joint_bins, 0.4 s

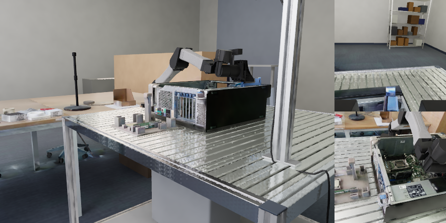R joints 28 146 126 9 -81 -13, 442 425 197, -33 94 -3, 94 33 6, 19. Camera 1677 -135 283, -98 12 -18, 12 99 0

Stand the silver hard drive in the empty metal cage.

128 127 127 128 128 128 48
